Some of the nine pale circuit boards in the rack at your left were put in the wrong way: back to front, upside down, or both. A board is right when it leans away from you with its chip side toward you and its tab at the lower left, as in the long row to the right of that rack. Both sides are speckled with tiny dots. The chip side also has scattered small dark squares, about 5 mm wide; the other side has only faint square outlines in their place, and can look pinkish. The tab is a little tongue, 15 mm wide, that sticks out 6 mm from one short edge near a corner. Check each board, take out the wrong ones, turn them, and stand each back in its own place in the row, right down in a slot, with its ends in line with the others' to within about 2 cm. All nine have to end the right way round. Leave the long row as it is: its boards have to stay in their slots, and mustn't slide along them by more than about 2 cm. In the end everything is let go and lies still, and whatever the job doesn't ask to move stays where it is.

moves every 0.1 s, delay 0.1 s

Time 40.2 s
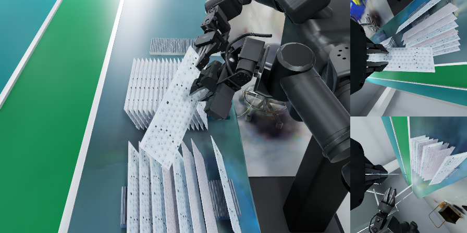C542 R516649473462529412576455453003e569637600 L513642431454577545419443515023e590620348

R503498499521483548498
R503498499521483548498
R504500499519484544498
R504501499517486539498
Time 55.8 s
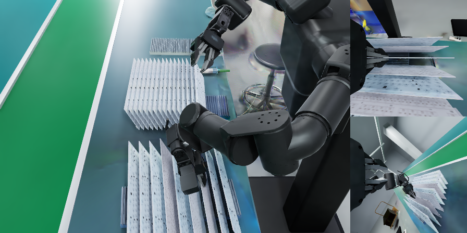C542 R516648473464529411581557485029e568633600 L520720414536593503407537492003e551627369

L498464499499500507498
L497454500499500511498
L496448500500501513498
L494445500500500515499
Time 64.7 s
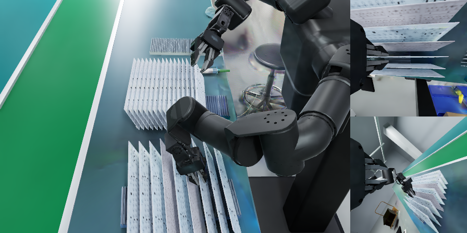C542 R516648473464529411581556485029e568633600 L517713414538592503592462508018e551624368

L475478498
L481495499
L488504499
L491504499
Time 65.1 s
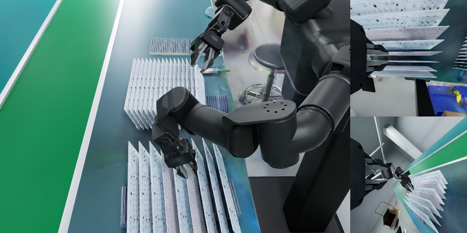C542 R516648473464529411581556485029e568633600 L510708414537593504593463508020e550621369

L493503499
L494503500
L494502500e498506502
L495502499e499506501
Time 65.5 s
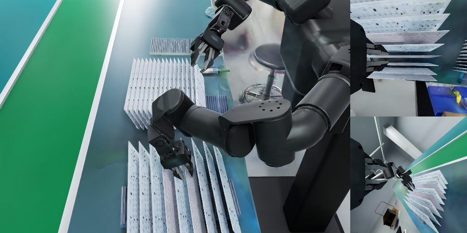C542 R516648473464529411581556485029e568633600 L507709414537593503593463508020e548622371

L495502500
L494502500
L496501501
hold
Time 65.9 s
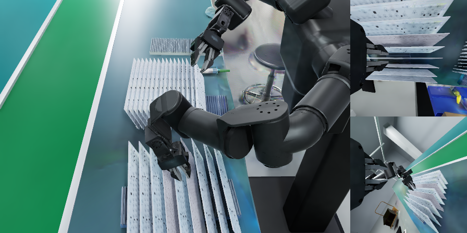C542 R516648473464529411581556485029e568633600 L505710414537593503592463508020e548624372

hold
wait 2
L503509501
L506517502
L508517502
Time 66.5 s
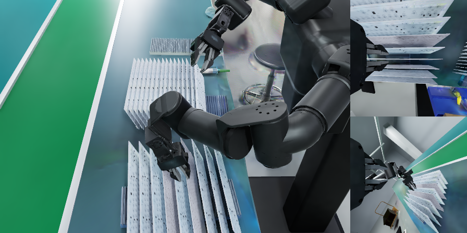C542 R516648473464529411581556485029e568633600 L506713414536593503593463508020e547625372

L508513501500500500495
L507511501500500500495
L506510500
L505508500
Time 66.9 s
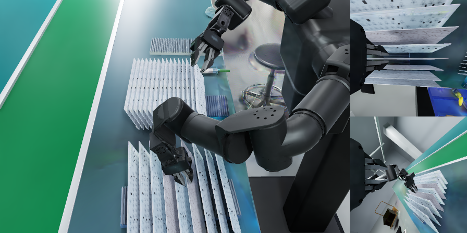C542 R516648473464529411581556485029e568633600 L508718415536593503593463508016e548627372

L504507500
L503505500
L503504500500500500494
L504504500500500500494
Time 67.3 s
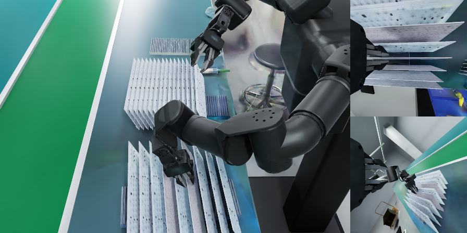C542 R516648473464529411581556485029e568633600 L509720415536593503593464507014e548628372

L505504500500500500495
L504503500
L502502500500499499491
L501501500500499499492
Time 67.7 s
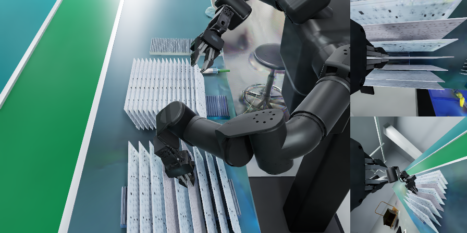C542 R516648473464529411581556485029e568633600 L511721415536593503593463507003e548629371

hold
hold
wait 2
L499493499500500501498
L497486499
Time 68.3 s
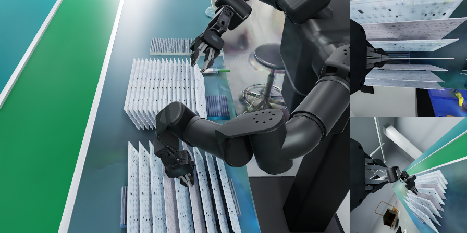C542 R516648473464529411581556485029e568633600 L511721415537593503593463508003e549628371

L497472499500500504499
L497462499499500507498
L497452500499501511499
L496446501500501513498
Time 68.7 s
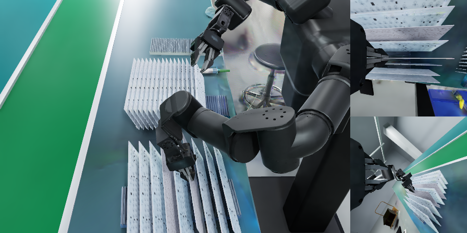C542 R516648473464529411581556485029e568633600 L510708414529596502595471509003e552623367

L494444501500501515498
L493444500499501516498e520485485
L490451501500505516498e520490486
L488458502502509516499
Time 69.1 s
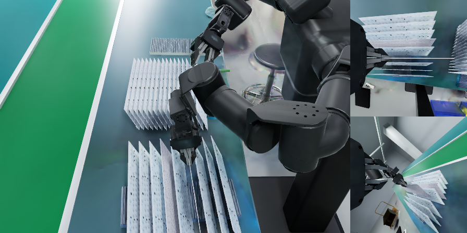C542 R516648473464529411581556485029e568633600 L508689414511599500599489507003e559616362

L487469501502511514499
L487475500502512513498
L487480500502513512498
L487481499502513512498
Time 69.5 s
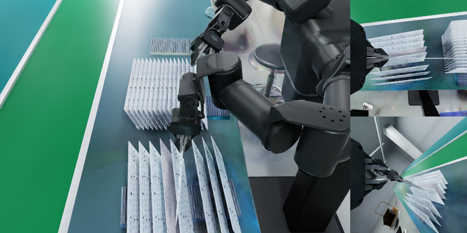C542 R516648473464529411581556485029e568633600 L502677414489599504599511489003e567614357

L493489499499523508499
L498496499496533504498
L500500498494539502499
L500499496495527501499
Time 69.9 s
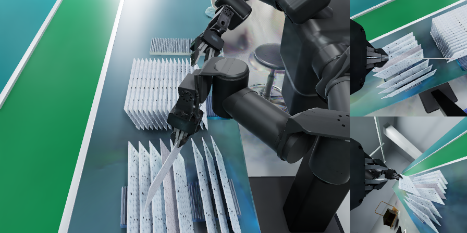C542 R516648473464529411581556485029e568633600 L500674415484598507583517446003e572616354

L499499496494529502499e499507500
L499499498495525502498e498507500
L499500498495530502499
L500499499496525501498
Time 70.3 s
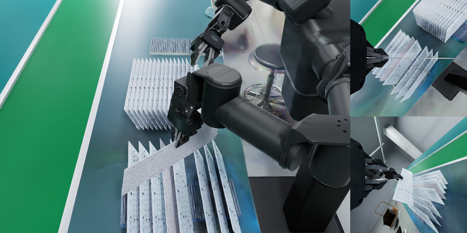C542 R516648473464529411581556485029e568633600 L500674415484598506554514417003e571617354

L498499498495531502499
L498499499496524502498
L498498498494533502499
L498498499492546503498
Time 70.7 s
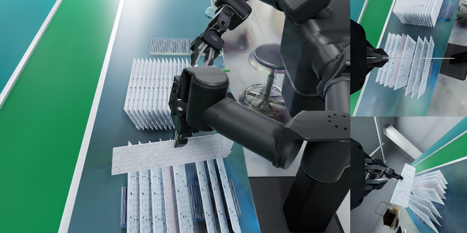C542 R516648473464529411581556485029e568633600 L501675415484599506516509402003e566616357

L497498499494533502498e480502512
L497497499494534503499e479505514
L499499500493548503499
L499497501491555503498
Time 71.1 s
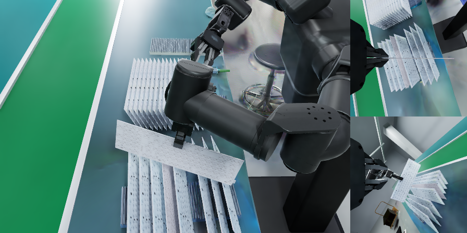C542 R516648473464529411581556485029e568633600 L501675414484599506454498411003e558615362

L498497501491554504499
L499494497489555505498e511463498
L500493494487561504498e521461492
L505495493488557499499e520463494
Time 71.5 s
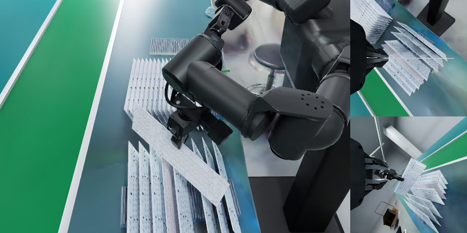C542 R516648473464529411581556485029e568633600 L499678416482598508426492433003e555610366

L513497493489553494499e517466496
L522503493488549488499e513470499
L529509492488544484499e508476502
L531521492489536480499e499484506
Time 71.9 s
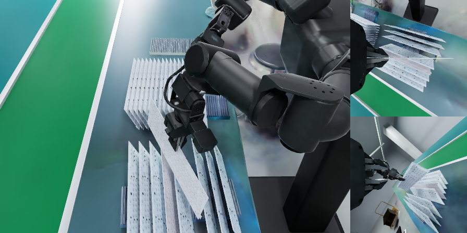C542 R516648473464529411581556485029e568633600 L501679416490599509406494467003e557604366

L527530491492527479498e492493509
L514537492496512483498
L501537495499503487499
L500531497499501490498
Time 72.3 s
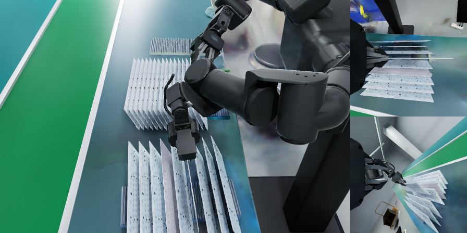C542 R516648473464529411581556485029e568633600 L507692414517599502402517492003e553603369

L499532497500500490499
L498533499501500490499
L499533497500500490499
L500519498500500494499
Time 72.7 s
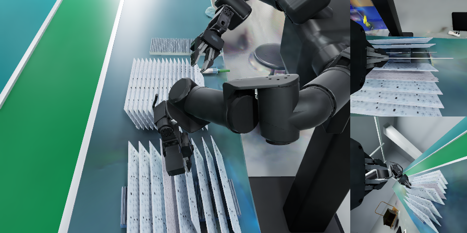C542 R516648473464529411581556485029e568633600 L507705414531595503405531493003e547609374

L502516498500499497498
L503516499500499498499
L504517500500500497498
L503513500
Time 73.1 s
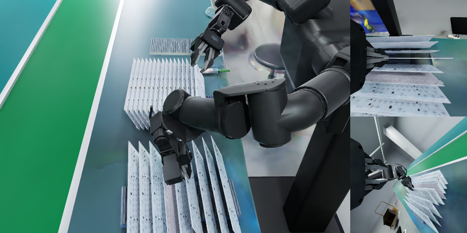C542 R516648473464529411581556485029e568633600 L508711414534594503406535492003e545613376

L502511499
L501509499500500499498
L501506499
L501505499
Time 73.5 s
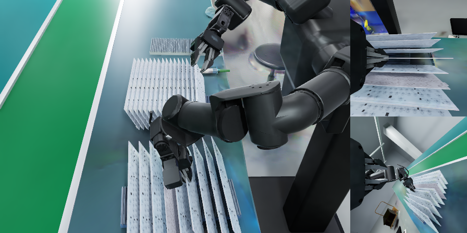C542 R516648473464529411581556485029e568633600 L509714414536593504407536493003e544615377

L501504499
L501504500
L501503500
L501503500
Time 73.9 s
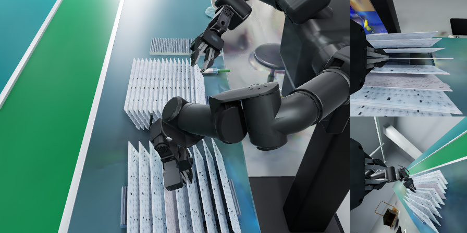C542 R516648473464529411581556485029e568633600 L509716414536593503407536493003e544616377

L501503499
L501503499
hold
hold
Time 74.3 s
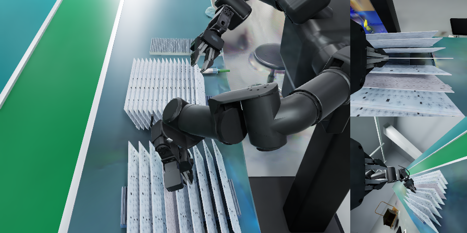C542 R516648473464529411581556485029e568633600 L510717414536593503407536493003e544616377

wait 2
L500501500
L501503500
L502503500
L502503500
L501502500
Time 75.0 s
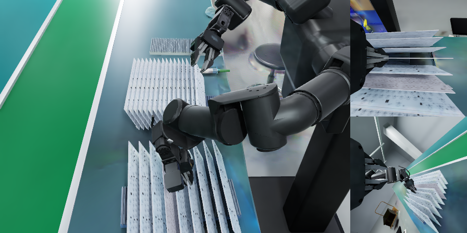C542 R516648473464529411581556485029e568633600 L510718414536593503407536493003e544617377

hold
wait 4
L501502500
L501503500
L501503500
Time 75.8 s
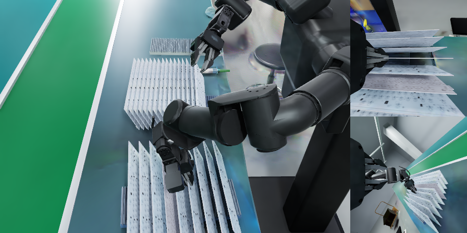C542 R516648473464529411581556485029e568633600 L510719414536593503407536493003e543617377

L501502500
L501502500
L501502500
L502503501
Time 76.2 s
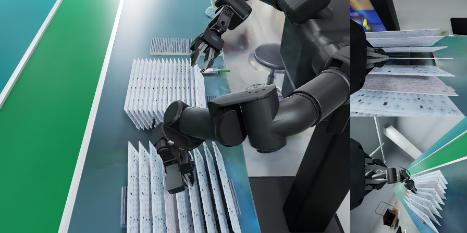C542 R516648473464529411581556485029e568633600 L511719414536593503407536493003e543618377

L502504501
L501502500
hold
hold
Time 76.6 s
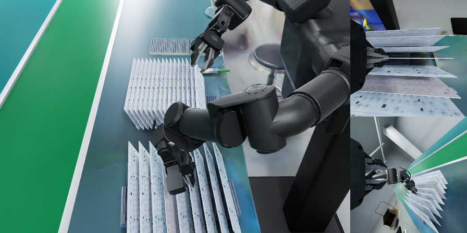C542 R516648473464529411581556485029e568633600 L511721414536593503407536492003e543618377

hold
L501501500
L501502500
L500502500500500499514
L500501500500500499508
L495490500499500500513
L490479499499500500507
L480468499500500501509
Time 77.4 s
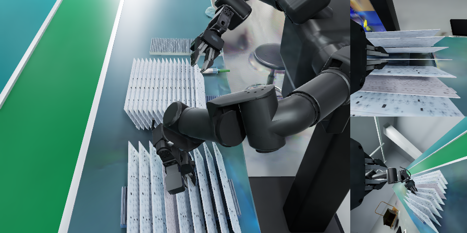C542 R516648473464529411581556485029e568633600 L510717414538593503408538492015e543617378

L474463498500500501505
L467475499
L467490500
L473498500
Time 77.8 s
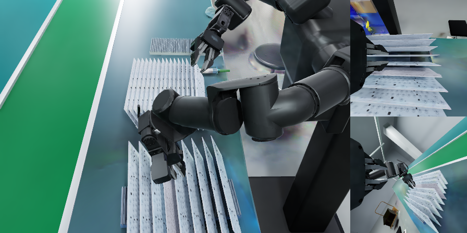C542 R516648473464529411581556485029e568633600 L499707413537593503407537493020e541613381

L482499500
L485502500
L487504500
L488505501
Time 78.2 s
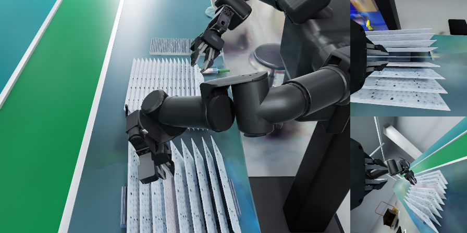C542 R516648473464529411581556485029e568633600 L492708413537593503407537492020e538615386

L490504501e495499511
L492503501e495497510
L493501498
L494501498
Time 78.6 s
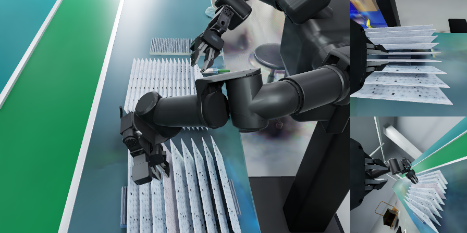C542 R516648473464529411581556485029e568633600 L489709414537593503407537492020e536615389

L496502499
L496503499
L495503500
L497502500
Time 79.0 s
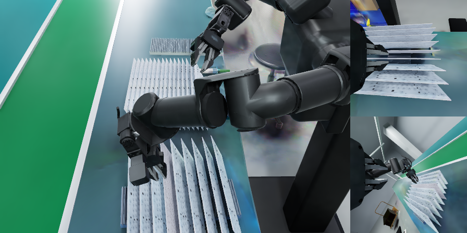C542 R516648473464529411581556485029e568633600 L487710413537593503407537492020e535616391

Le499496504
Le499495503
L499499499
L499500499
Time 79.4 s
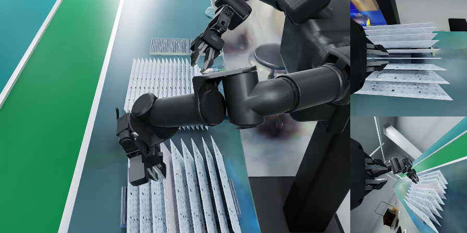C542 R516648473464529411581556485029e568633600 L487710413537593503407537492020e535616392

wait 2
L503509502
L506517503
L508517504
L508514503500500500495
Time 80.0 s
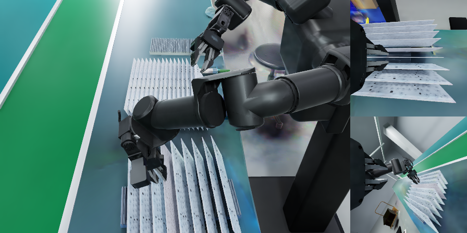C542 R516648473464529411581556485029e568633600 L488715414536593503407537492020e535617392

L506512502
L507510501
L505508501
L504507501
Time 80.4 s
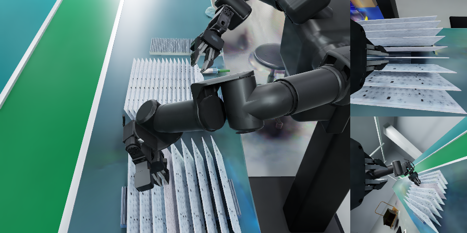C542 R516648473464529411581556485029e568633600 L490718414536593503407536492016e535619391

L504506501
L504505501500499499494
L504504501501499499494
L504504501
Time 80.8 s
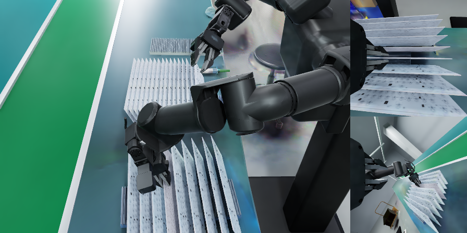C542 R516648473464529411581556485029e568633600 L491720414536593503407537492010e535620391

L503503500
L502502501500501500491
L501501501500500500491
hold
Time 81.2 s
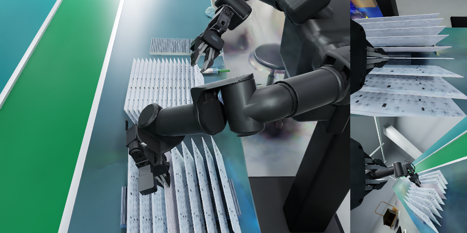C542 R516648473464529411581556485029e568633600 L492721414536593503407537492003e535620391

hold
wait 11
L499493500
L497485500500500502498
L496469499500500505498
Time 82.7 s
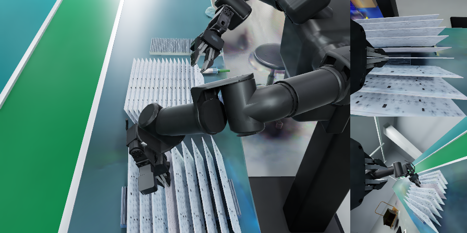C542 R516648473464529411581556485029e568633600 L492719414536593503407536492003e536617389

L497458498499500508498
L497447498499501511499
L498442499499501513498
L497440500500501515498
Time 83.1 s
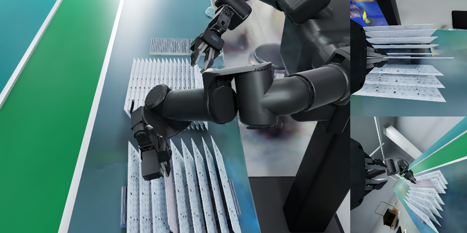C542 R516648473464529411581556485029e568633600 L491701413522597501403522491003e542606382

L496440501501502517498
L499451502504504517498
L503461503506506517498
L507471503508507516499
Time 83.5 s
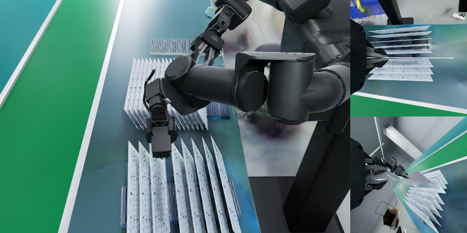C542 R516648473464529411581556485029e568633600 L491682414499600505400499496003e555596372

L507474504509508515499
L508476504510509515498
L509477502509508515498
L509478502509508514498
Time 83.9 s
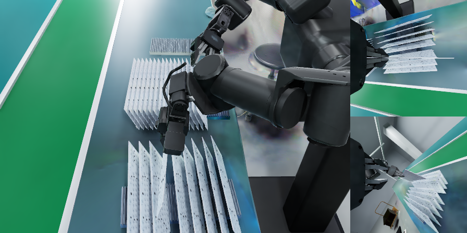C542 R516648473464529411581556485029e568633600 L493673415479596519403477506003e570600359

L509478504509508515498
L509478503509508515498
L509478503510509515499
L511476508510508514498
